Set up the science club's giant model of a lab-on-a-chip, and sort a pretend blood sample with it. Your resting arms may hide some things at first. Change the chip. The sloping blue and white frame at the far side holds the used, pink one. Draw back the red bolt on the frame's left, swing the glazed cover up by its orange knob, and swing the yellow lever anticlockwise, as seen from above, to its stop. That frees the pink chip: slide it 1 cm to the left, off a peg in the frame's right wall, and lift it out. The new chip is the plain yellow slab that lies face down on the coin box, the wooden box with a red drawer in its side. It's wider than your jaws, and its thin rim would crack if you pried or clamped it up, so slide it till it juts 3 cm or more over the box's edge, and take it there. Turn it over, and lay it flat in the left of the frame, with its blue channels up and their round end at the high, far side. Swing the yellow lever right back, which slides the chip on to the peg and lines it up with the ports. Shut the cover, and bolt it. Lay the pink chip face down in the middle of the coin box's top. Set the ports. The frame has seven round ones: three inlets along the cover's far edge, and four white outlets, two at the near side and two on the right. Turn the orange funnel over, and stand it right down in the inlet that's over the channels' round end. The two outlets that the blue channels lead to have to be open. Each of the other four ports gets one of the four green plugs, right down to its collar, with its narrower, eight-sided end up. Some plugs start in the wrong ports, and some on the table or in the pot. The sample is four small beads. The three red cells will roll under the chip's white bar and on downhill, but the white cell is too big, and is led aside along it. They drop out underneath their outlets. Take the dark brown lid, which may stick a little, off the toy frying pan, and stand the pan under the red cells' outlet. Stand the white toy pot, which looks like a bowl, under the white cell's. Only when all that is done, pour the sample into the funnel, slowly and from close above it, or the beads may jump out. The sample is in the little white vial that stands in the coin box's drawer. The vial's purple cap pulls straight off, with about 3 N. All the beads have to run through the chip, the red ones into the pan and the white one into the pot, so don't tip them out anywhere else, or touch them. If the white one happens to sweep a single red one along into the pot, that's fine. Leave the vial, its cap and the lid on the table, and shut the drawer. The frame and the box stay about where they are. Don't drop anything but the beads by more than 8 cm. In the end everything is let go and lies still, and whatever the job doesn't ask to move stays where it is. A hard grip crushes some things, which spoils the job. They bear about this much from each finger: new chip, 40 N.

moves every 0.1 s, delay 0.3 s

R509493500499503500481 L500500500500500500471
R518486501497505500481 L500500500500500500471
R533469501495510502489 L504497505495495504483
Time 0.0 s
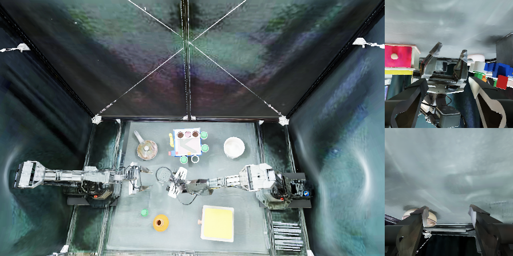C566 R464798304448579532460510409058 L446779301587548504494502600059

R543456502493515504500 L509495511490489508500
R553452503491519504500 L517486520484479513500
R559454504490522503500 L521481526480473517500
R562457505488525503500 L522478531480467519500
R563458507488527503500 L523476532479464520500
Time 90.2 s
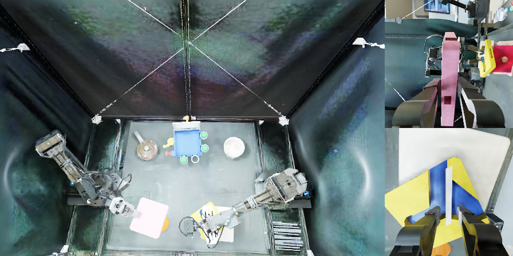C566 R515781248500600500510500401022 L444742256596498472501600496018

R501503501 L502505493504501501490
R501503501 L502505493504501501490
R501502501 L502505493504501501490
R501502501 L502505493504501501490
R501502501 L502505492504501501490
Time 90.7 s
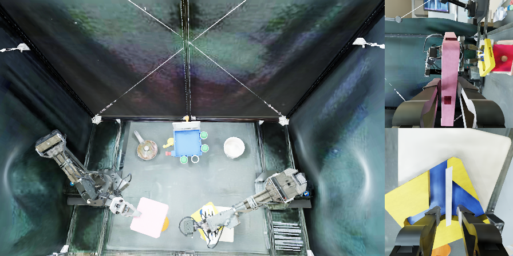C566 R515781248500600500510500401022 L444743257596498473501600497018

R501502501 L502505492504501501490
R501502501 L502505492504502501490
R502502501 L502504492504502500490
R502502501 L502505492504502501490
R502502501 L502505494503501501490
R501502501 L503505494503500501490
R501502501 L503505494503500501490
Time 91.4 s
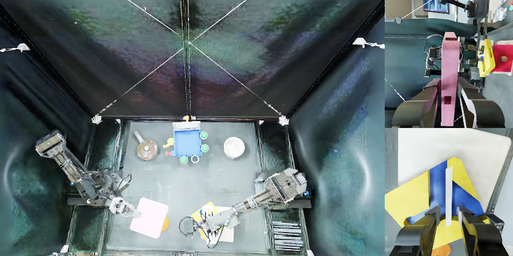C566 R515781248500600500510500401022 L444743256596498472501600497018

R502502501 L502505494503501501490
R501502501 L502505493504501501490
R502502501 L502506493504501501490
R502502501 L502506492504502501490
R501502501 L502505493504501501490
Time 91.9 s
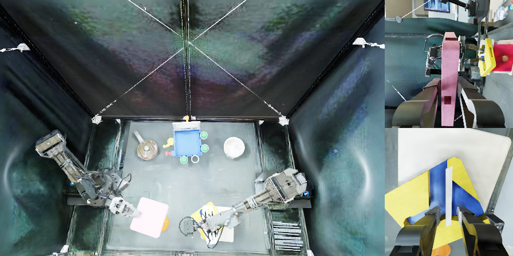C566 R515781248500600500510500401022 L444743257596498473501600497018

R501502500 L502505493503501501490
R501502500 L502506493503501501490
R501502500 L502505493504501501490
R502502501 L502506493504501501490
R502502501 L502506493504501501490
R501502500501500500477 L502505493504501501490
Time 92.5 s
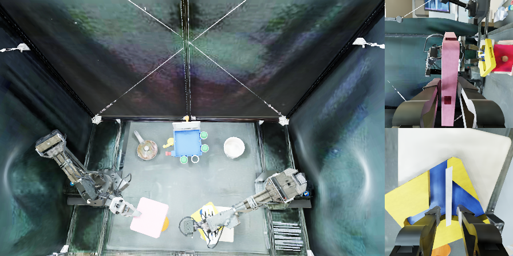C566 R515781248500600500510500401022 L444742257596498473501600496018

R501501500501500500477 L502506492504502501490
R501502501501500499490 L502505492504502501490
R501501500500500500492 L502506492504502501490
R501502500500500500493 L502506493504501501490
R501501500500500500493 L502506494504501501490
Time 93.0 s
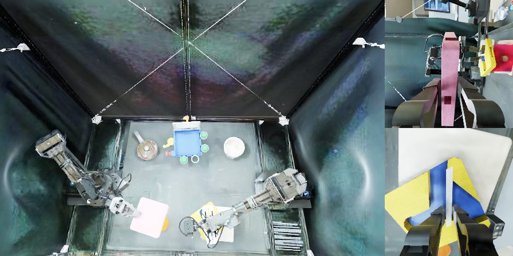C566 R515782248500600500510500401008 L444742256596498472502600497018

R501498500 L502506494503501501490
R501495500 L502506494504501502490
R500489500 L503507494504500502490
R500485500 L503506494504501501490
R499479502500501501493 L502505493504501501490
R498476504 L502505493503501501490
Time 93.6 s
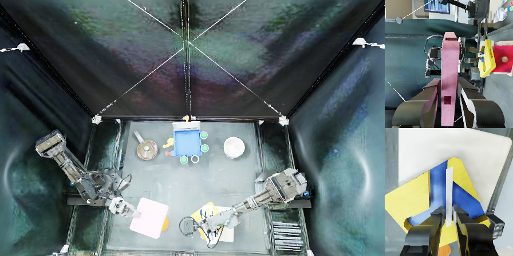C566 R516781248501600500510500401008 L444743256596498472501600497018

R498474515502503502493 L502505494503501501490
R498473524503505503493 L502505493504501501490
R499472537505507504493 L502505493504501501490
R499471545506508504493 L502505493504501501490
R500471552507509504493 L502506493504501501490
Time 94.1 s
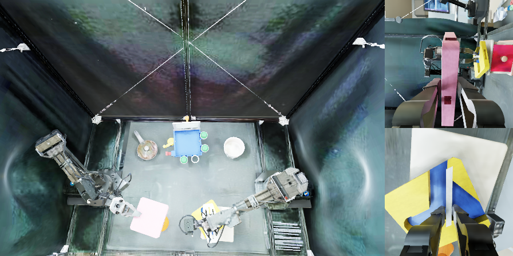C566 R516775252502600503509503400008 L444743256596498472501600497018

R502473556507510503493 L502505492504501501490
R502474558508510503493 L502505493504501501490
R502476558508510503493 L502505492504502501490
R500478559508509502493 L502505492504502501490
R499478558508509503493 L502504492504501501490
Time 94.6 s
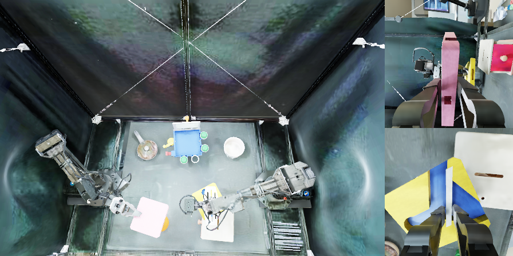C566 R516764273499599513495513401008 L444743257596498473501600497018

R495479559508510503493 L502505493503501501490
R492479559509510504493 L503504493503501500490
R489482559509510504493 L502504493503501500490
R487486559509510504493 L502505493504501501490
R482492557508510503493 L502506493504501501490
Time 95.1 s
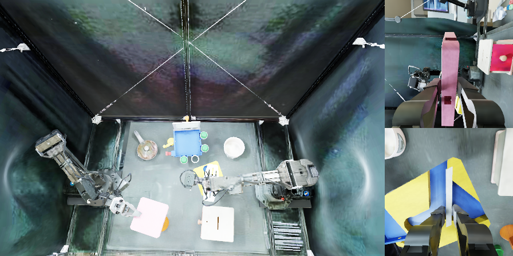C566 R515757298499597524482524405008 L444743256596498472501600496018

R477497555508510503493 L502506493504501501490
R470503550508508503493 L502506493504501501490
R466510546507507503493 L502506492504501501490
R461515541506506503493 L502506492504502501490
R459518539506506503493 L502506493504502501490
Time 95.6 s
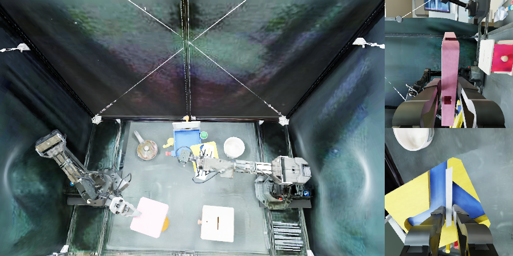C566 R508755322500593536468534411008 L444742257596498473502600496018

R462519533506505503493 L502506492504502501490
R466519530505505503493 L502507494504501502490
R475515523504504503493 L502507494504501502490
R483512519503504503493 L503506494504500501490
R490509513502502502493 L502505493504501501490
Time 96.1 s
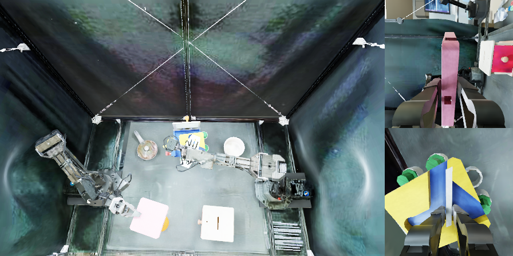C566 R492765337501591542462539416008 L444742256596498472502600497018

R494506511 L502505493504501501490
R497504509 L502506493504501501490
R498503507 L502506493504501501490
R500501506 L502505493504501501490
R501500504 L502505493504501501490
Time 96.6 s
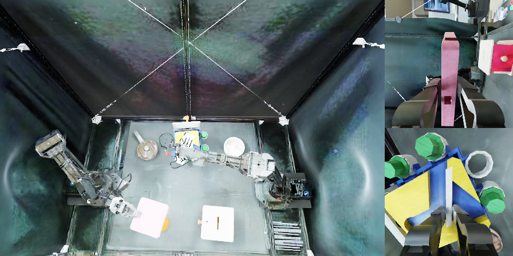C566 R488771342501590544460540418008 L444742257596498472501600496018

R501499503 L502505493504501501490
R501498503 L502505493504501501490
R502498503 L502505492504502501490
R501498503 L502506492504501501490
R501498503 L502505492504501501490
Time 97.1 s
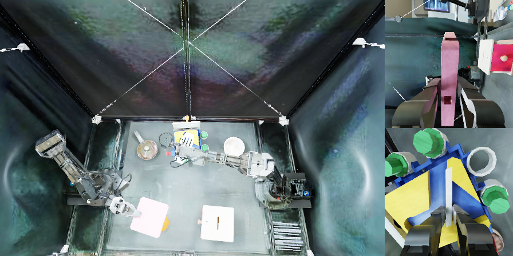C566 R487772343501590544460540418007 L444743257596498472501600497018

R501498502 L502505493504501501490
R501498503 L502504492504502501490
R501497502 L501504492504502501490
R502497502 L502505492504502501490
R501498501 L502504493504501500490
R501498501 L502505493504501500490
R500496501 L502505493503501501490
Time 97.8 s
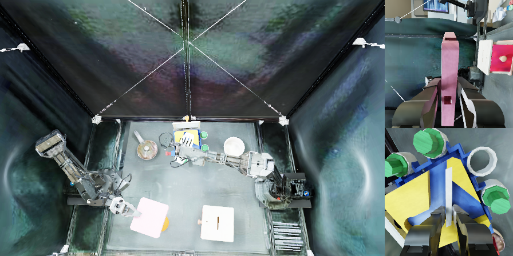C566 R488772343501590544460541418008 L444743256596499472501600497018

R501497502 L502505493503501501490
R500497501 L502506493503501501490
R501497501 L502506493504501501490
R500497500 L502506493504501501490
R500497500 L502506492504501501490
